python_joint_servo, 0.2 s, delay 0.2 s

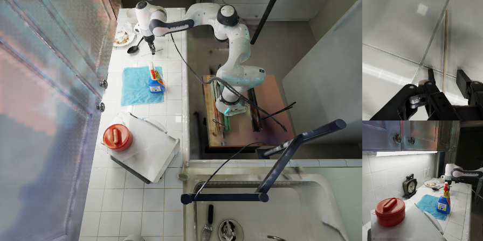R joints -94 78 86 -92 -78 93 -22, 522 -414 12, -2 1 -100, -36 93 2, 36. Camera 340 547 990, -1 -37 -93, -100 4 0
arm.servo_j([-1.644, 1.363, 1.505, -1.612, -1.361, 1.626, -0.380])
arm.gripper.move(0.036)

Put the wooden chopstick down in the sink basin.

arm.servo_j([-1.645, 1.371, 1.491, -1.621, -1.375, 1.655, -0.366])
arm.gripper.move(0.000)
